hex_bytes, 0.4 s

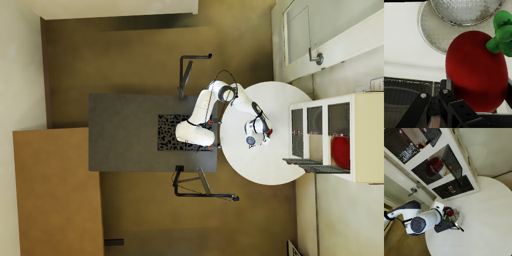R 601 1862 -60, 61 77 17, -26 -1 97, 62. Camera 2016, -1 100 -2, 100 1 0

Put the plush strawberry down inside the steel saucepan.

8037FB801800800800C39
